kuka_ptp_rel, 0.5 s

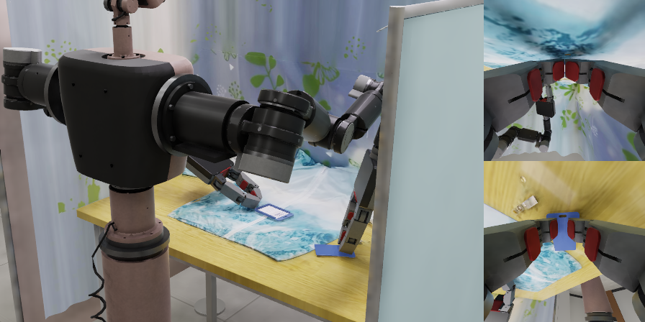R joints -26 104 -84 38 3 -108 -112, 450 -312 14, -13 23 -97, -85 -53 -1, 26. L joints 7 98 -116 8 -36 64 -90, 535 37 19, 15 -85 -50, 98 18 -1, 3. Camera -843 -989 752, 74 59 -33, 62 -78 0

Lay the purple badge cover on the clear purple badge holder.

R: PTP_REL {A1 -1.41, A2 -0.05, A3 -2.41, A4 2.41, A5 -0.61, A6 -2.41, A7 -10.72}
R: GRIP(26.3)
L: GRIP(2.8)
